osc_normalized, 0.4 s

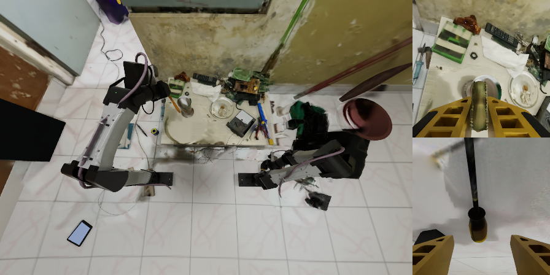R 59 -448 58, -31 19 -93, -36 -93 -7, 56. L 434 198 460, 67 -21 -71, 6 -94 33, 11. Camera 64 -6 943, 26 0 -97, 1 -100 0

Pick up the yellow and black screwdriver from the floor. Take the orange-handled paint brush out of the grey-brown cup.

[-0.098, 0.046, -0.147, -0.010, 0.002, 0.005, -0.20, -0.284, 0.096, -0.525, -0.216, 0.625, 0.472, 1.00]
